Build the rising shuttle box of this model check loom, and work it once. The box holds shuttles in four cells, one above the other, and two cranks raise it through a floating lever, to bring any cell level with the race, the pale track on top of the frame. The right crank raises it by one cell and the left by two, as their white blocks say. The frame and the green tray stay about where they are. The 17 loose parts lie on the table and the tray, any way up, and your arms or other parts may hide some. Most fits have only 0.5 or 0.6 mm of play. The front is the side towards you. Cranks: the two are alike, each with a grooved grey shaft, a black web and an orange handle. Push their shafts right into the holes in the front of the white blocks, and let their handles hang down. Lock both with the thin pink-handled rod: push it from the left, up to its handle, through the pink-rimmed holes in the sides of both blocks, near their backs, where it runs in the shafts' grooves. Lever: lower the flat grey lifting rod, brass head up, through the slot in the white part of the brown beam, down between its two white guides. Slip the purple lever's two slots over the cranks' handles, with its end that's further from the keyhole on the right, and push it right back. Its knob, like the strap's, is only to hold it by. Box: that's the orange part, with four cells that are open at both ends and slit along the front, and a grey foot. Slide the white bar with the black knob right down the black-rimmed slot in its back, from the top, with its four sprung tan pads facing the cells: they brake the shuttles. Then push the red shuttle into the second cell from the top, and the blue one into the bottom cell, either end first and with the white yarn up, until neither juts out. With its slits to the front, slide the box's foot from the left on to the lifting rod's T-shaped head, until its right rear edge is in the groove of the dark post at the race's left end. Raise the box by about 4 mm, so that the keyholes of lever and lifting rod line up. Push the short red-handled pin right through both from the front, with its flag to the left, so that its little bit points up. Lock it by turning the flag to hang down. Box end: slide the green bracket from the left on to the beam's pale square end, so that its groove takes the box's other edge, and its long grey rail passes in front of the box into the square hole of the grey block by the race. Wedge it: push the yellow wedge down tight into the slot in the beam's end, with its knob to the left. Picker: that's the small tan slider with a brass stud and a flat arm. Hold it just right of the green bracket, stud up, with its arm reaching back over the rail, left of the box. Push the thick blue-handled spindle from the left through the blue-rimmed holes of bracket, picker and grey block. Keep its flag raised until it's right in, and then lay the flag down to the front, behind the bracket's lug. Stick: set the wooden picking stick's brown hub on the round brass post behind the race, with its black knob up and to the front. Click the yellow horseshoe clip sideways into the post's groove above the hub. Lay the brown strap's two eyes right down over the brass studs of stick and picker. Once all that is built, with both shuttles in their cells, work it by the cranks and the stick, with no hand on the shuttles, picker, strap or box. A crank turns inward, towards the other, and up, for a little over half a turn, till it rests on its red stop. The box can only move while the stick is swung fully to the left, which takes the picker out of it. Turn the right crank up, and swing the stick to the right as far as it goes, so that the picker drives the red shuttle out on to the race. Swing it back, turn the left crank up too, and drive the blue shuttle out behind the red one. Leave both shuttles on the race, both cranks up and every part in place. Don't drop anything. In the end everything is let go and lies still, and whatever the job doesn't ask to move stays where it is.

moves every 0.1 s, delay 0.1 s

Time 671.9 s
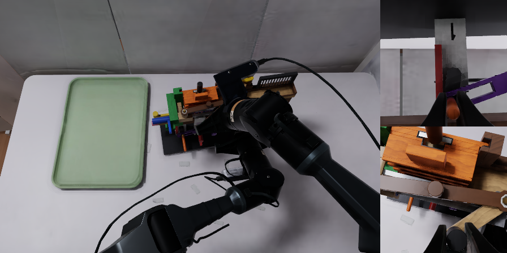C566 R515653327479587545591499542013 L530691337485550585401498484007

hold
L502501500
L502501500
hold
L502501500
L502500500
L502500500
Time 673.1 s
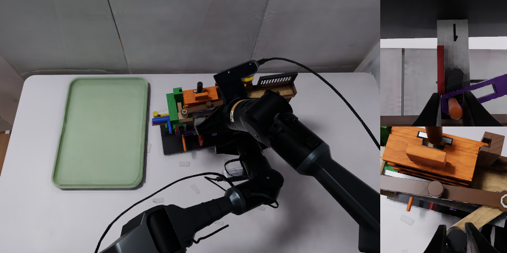C566 R515653327479587545591499542013 L531691337486550586401499485021

hold
L498501502
L496503501
L497485500499499500500
L498467498
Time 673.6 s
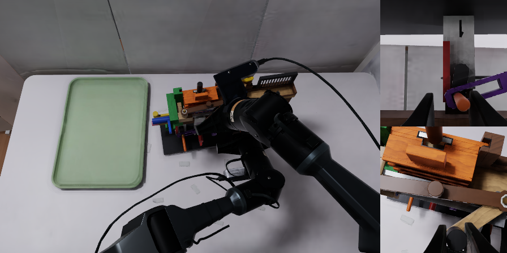C566 R515653327479587545591499542013 L532690337487550586401501485026

L489459494498501499500
L479457490497501499500
L466476487495502499500
L458495486493502499500
L448521486490500500500
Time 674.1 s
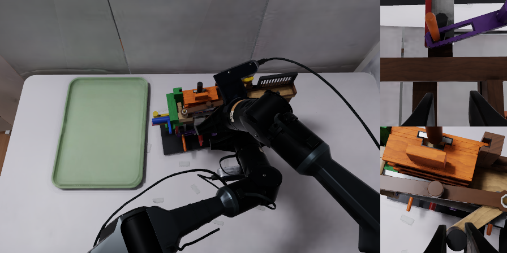C566 R515653327479587545591499542013 L526676332490553584401501488026

L441536488489499500500
L438542488488497500500
L439542487488496500500
L450535489490496499500
L460529491492497499500
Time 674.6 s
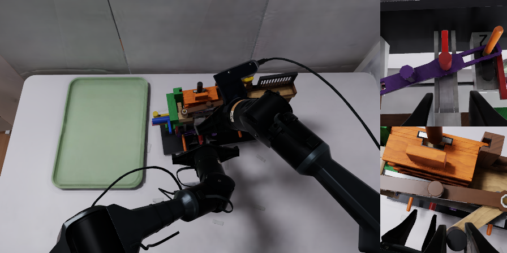C566 R515653327479587545591499542013 L502689324489566574401499487026

L475522500495498499500
L484518508
L491511509
L493508507
L494507504
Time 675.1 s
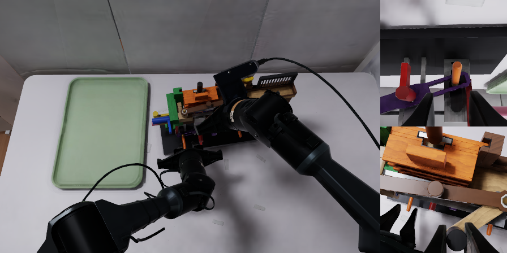C566 R515653327479587545591499542013 L495696323490570570401501486026

L494507502
L494506502
L494506502
L494506502
L494506502
L494506502
L495505501
L497503501
L498501500
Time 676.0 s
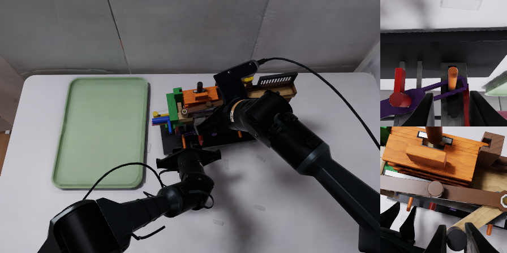C566 R515653327479587545591499542013 L494697324489571570401500485026

L499501501
R509498495501500501490
R518496490
R525497488
R527498489
R527498491
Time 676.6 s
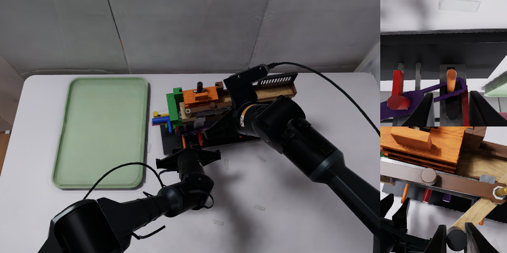C566 R521653324480587545591499542013 L494698324489571570401499485026

R527498493
R528499495
R528499497
R528499500
R528499502501499500490
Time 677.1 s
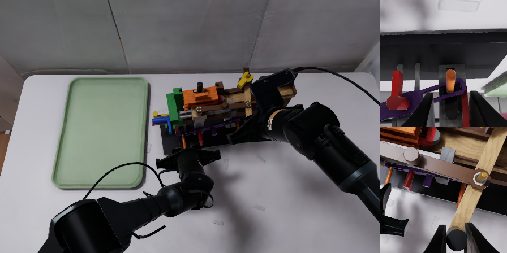C566 R532653322479587545591500542013 L494698324489571570401499485026

R528499504
R527500506
R525500508
R523501510500500501490
R521501511
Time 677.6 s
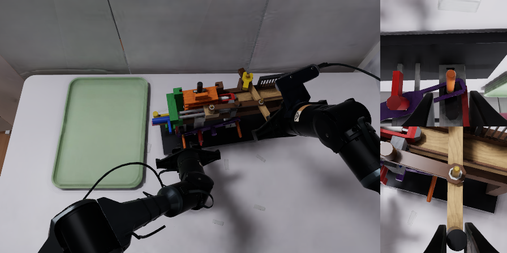C566 R544653325480587546590498543013 L494698324489571570401499485026

R517500511
R513501509
R510501508
R508501507
R506500506
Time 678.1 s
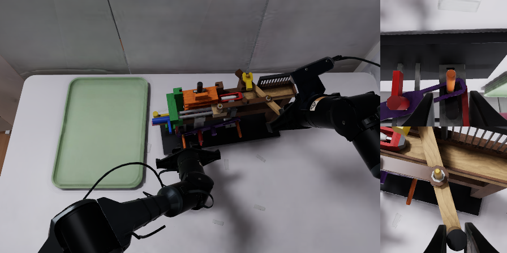C566 R551653330480586546590498543013 L494698324489571570401499485026

R504500505
R503501503
R502501502
hold
hold
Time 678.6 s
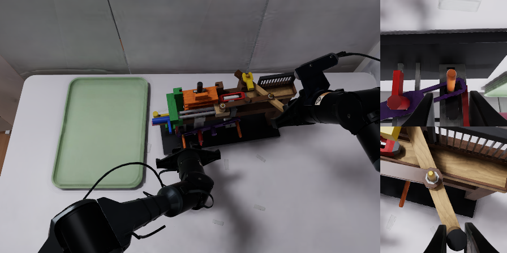C566 R553653332480586546590498543013 L494698324489571570401499485026

R501501502
R503501504
R502501503
hold
hold
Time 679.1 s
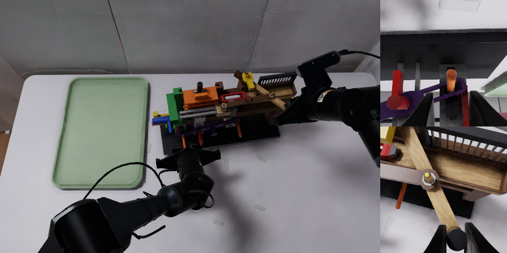C566 R554653333480586546590498543013 L494698324489571570401499485026

hold
R489500491
R480498482501500501490
R470499477
R464499477
R463499484
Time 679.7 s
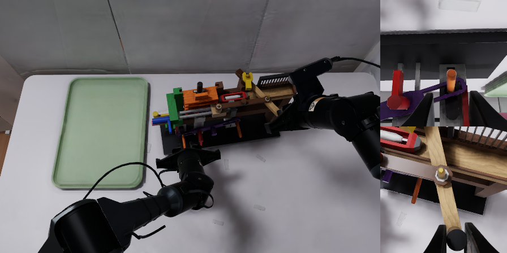C566 R548653327479587545590499543013 L494698324489571570401499485026

R462500488501501501490
R462500493
R461501496
R460500501
R463500504
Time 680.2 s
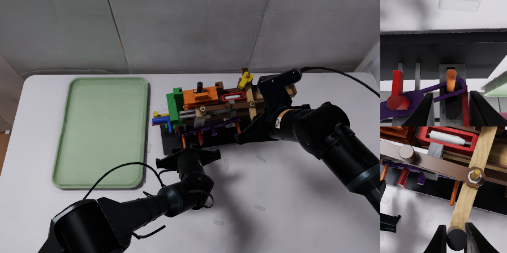C566 R533653322478586545590500543013 L494698324489571570401499485026

R474499505
R480500506
R483500506500501499490
R484500507
R487500507
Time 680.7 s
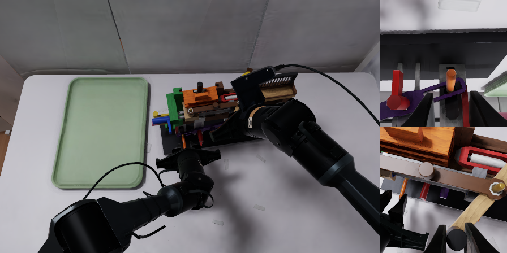C566 R521653324478586546591501542013 L494698324489571570401499485026

R490500506
R492501505
R495501504
R497501503
R498501502
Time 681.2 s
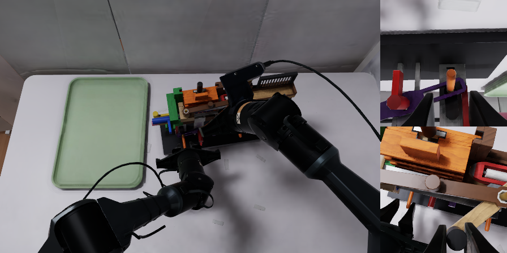C566 R517653326478586545591501542013 L494698324489571570401499485026

R499501502
hold
R498501502
R496501503
R497501503
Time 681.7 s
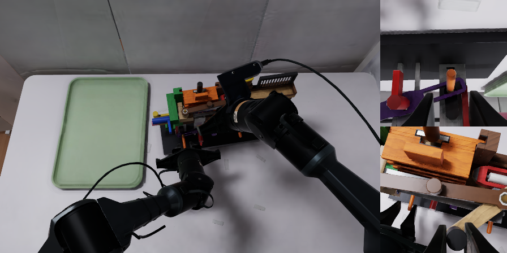C566 R516653327478586545591501542013 L494698324489571570401499485026

R499501502
hold
R502501500
R502501500
hold
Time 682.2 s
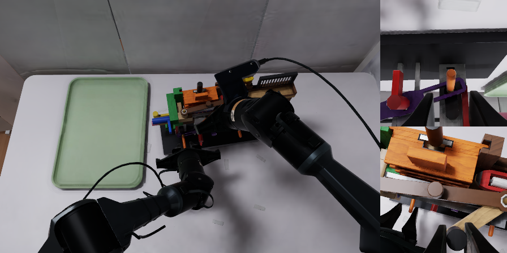C566 R515653327478586546591501542013 L494698324489571570401499485026

hold
hold
L499504504
L497508509
L498511512
L500513512
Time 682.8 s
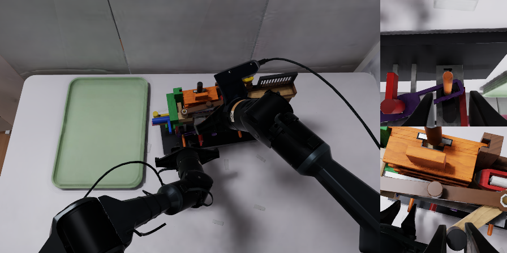C566 R515653327479586546591500542013 L492699326488570570401498484026

L503513512
L503513511
L504509507
L504505503
L505502500
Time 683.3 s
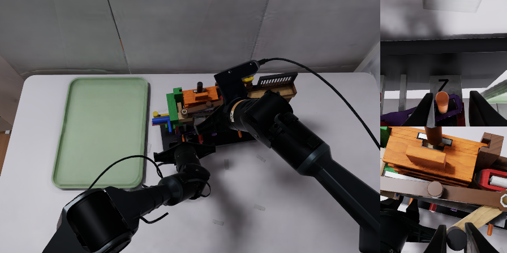C566 R515653327479586546591500542013 L491704330487570570401498483026

L505501500
L505501499
L504501499
L504502499
L504502499
L504502499
L504501499
L504501499
L503501499
L503501499
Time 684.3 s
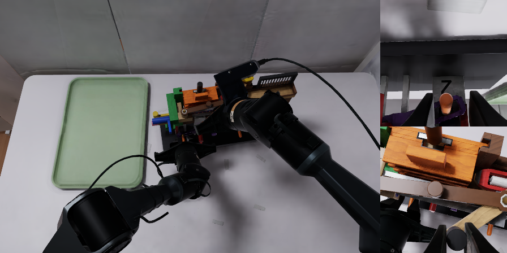C566 R515653327479586546591500542013 L492704331487570570401498484026

L502501499
L502501499
L502501499
L502501499
L502501499
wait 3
L501500500500500500495
L500500500500500500495
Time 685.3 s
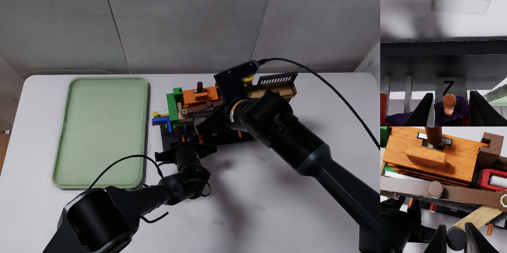C566 R515653327479586546591500542013 L492704331488571570401499484026

L500500500500500500492
L500500500500500500492
L500500500500500500492
L500500500500500500493
L500500500500500500494
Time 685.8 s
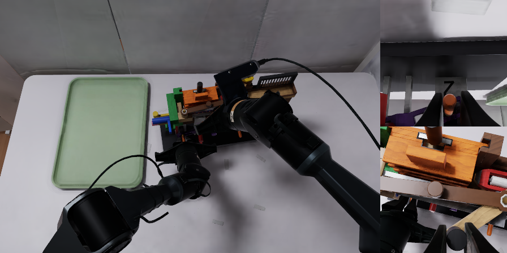C566 R515653327479586546591500542013 L492704331489571570401499485012

L500500500500500500495
L499500499500499500495
L499500499500499500495
L499500500500500500495
L499500500500500500506
hold
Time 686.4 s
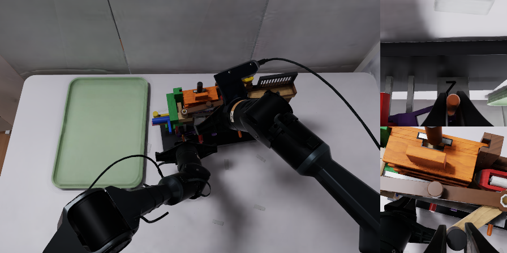C566 R515653327479586546591500542013 L492704331489571570401500485007

hold
hold
L503499499500502500509
L507498498500503500500
L510497499501504500500
L512496500501505500500
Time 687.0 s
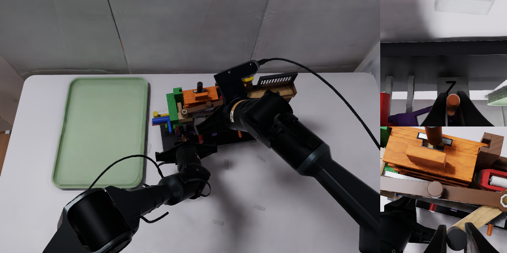C566 R515653327479586546591500542013 L493704331489571570401500485007

L515494501502504500500
L517492502502503500500
L517490502503503500500
L514489502503502501500
L512487502
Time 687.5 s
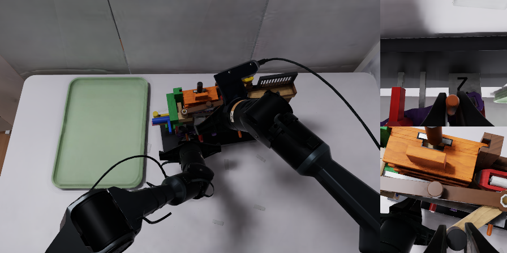C566 R515653327479586546591500542013 L495703331490570571401500486007

L512485503502501501500
L511486502
L509489502
L505493501501500500500
L503496500500499500500
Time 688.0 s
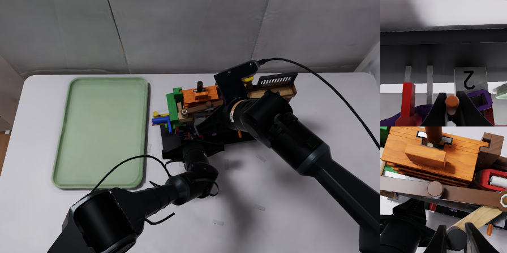C566 R515653327479586546591500542013 L497702332489569571401499486007

L501498500499499499500
L500499500498499500500
hold
hold
L501498500
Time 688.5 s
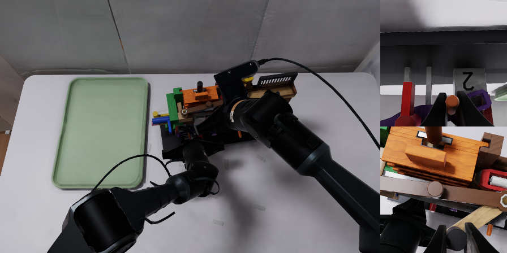C566 R515653327479586546591499542013 L497702331489571570401499485007

L501498500
L501498500
L501498500
L501498500
L501498500
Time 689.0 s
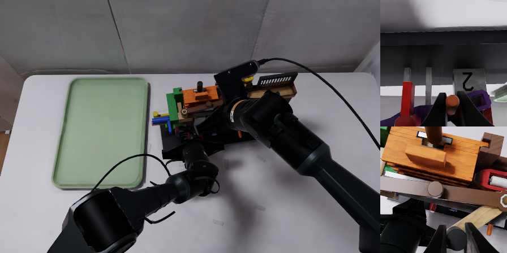C566 R515653327479586546591499542013 L497702331488571569401499484007

L501498500
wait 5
L504496501502502500500
L506493501504504500500
L507491501504503500500
L507490501504502500500
L506489501503501500500
L506487502
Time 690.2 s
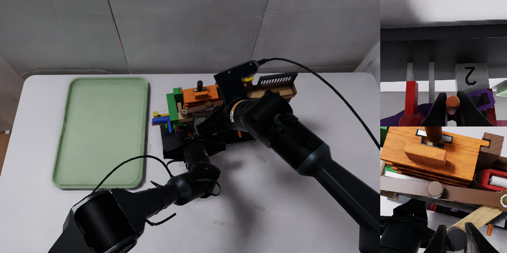C566 R515653327479586546591499542013 L498700332488569571401498485007

L505486503
L503485503502500499500
L502484503
L500484503501499498500
L498484503
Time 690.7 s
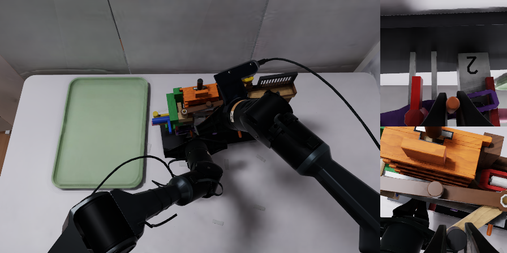C566 R515653327479586546591499542013 L498698332487568572401498485007

L496485503
L494486503501498499500
L491486503
L489487503
L488489503500498500500
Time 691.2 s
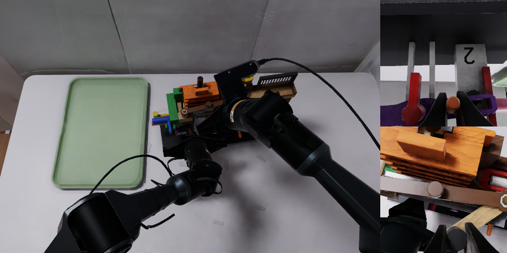C566 R515653327479586546591499542013 L498695332487569572401499484007

L489491503
L492493503
L493494503
L495496502500499499500
L498498500499500499500
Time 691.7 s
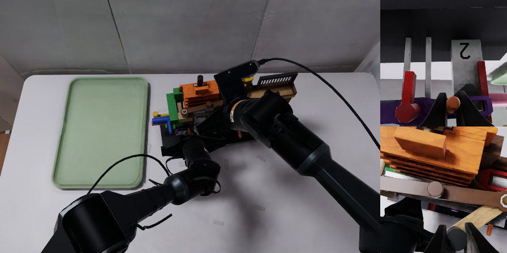C566 R515653327479586546591499542013 L497693331487569571401499484007

L500499499498501499500
L501501499498502499500
hold
hold
hold
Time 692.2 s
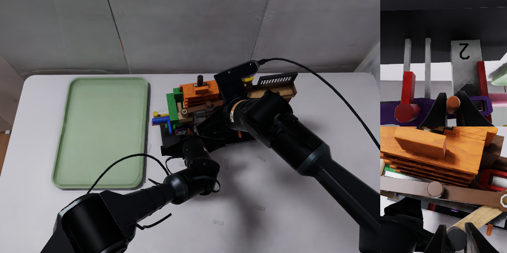C566 R515653327479586546591499542013 L497693331487570571401498485007

hold
hold
hold
hold
hold
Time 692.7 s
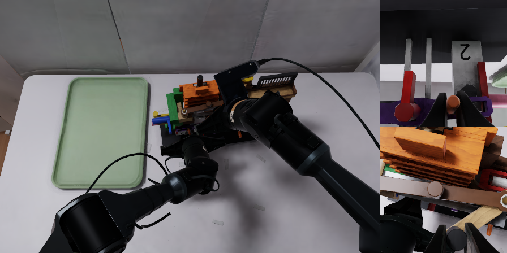C566 R515653327479586546591499542013 L497693331489570570401499485007

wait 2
L498498501501499500500
L495496502502498500500
L493494503502497500500
L491493503503496501500
L488493503502496501500
L486494502502496501500
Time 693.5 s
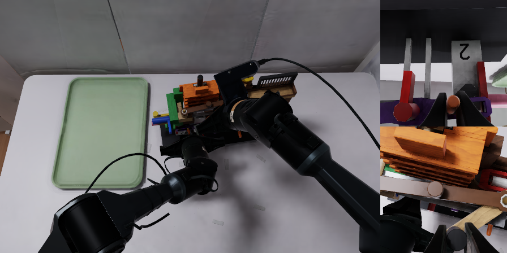C566 R515653327479586546591499542013 L496693331489570570401500485007

L484495501501496501500
L484497500500496501500
L484499499499496501500
L484501499499496501500
L484504498498497500500
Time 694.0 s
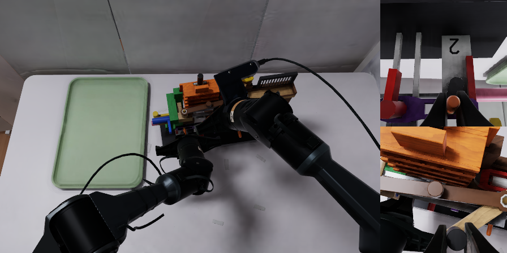C566 R515653327479586546591499542013 L493692331489570570401500484007

L484505498498497500500
L486505499498497501500
L489505499499497501500
L491505499499497501500
L494504499500498502500
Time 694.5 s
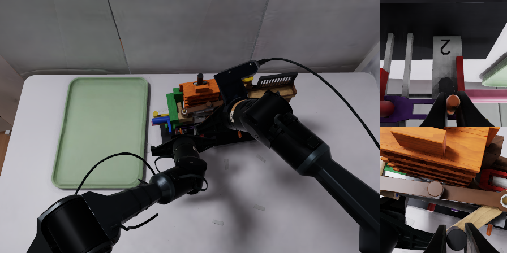C566 R515653327479586546591499542013 L491692330490571569401501484007

L497502499500500502500
L499501499501501502500
L500501499
hold
hold
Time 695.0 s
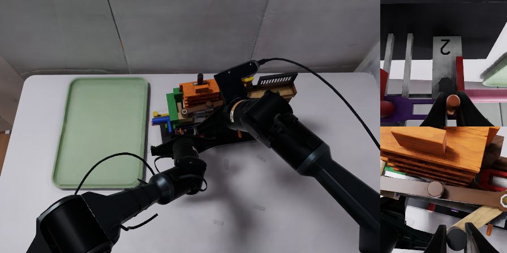C566 R515653327479586546591499542013 L491692330490571569401500485007

hold
hold
L499501500500500501520
L499500500500500501520
L499501500500500501510
L498501500
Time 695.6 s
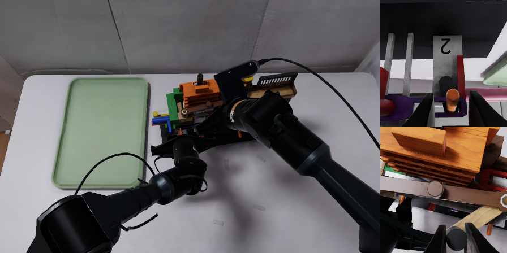C566 R515653327479586546591499542013 L491691330490571570401500486026

L498501500
L498502499
L498491487499498501500
L497481475499497501500
L495480465496490493500
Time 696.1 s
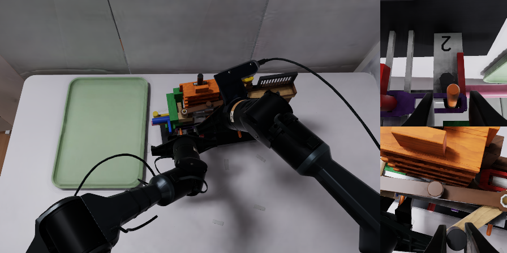C566 R515653327479586546591499542013 L492689329490570570401500486026

L492486461493483486500
L490496463490478480500
L490502466488475476500
L491503469488474475500
L493502470488473475500
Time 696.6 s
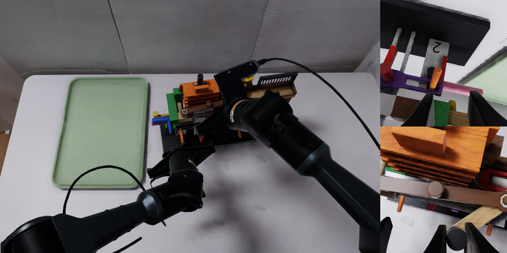C566 R515653327479586546591499542013 L490683315491578562409519463026

L497495475489474474500
L501488479490474472500
L504479484491475470500
L505473488492475470500
L506467492493476469500
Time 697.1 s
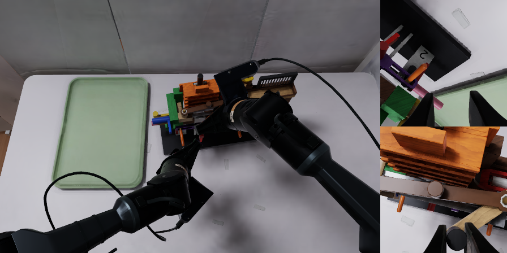C566 R515653327479586546591499542013 L489677306501586551439541432026

L508462494494477468500
L509455496495478466500
L510450498495479465500
L509445498495480464500
L508442497495481464500
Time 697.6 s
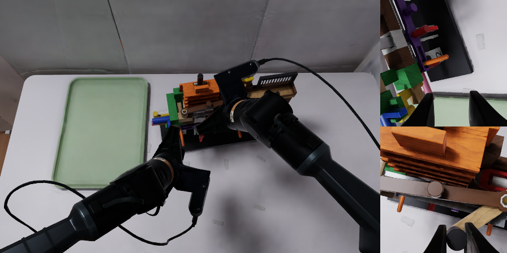C566 R515653327479586546591499542013 L491659303521584550483554417026

L507439496495482463500
L505437495494483463500
L503435495494484463500
L501434494494484462500
L500433498494484462500
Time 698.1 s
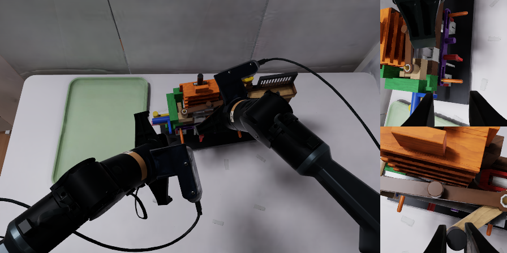C566 R515653327479586546591499542013 L491635301545571554528546416026

L500433502493484462500
L504448521494483469500
L507463536494483475500
L507480531496488484500
L506492519497494491500
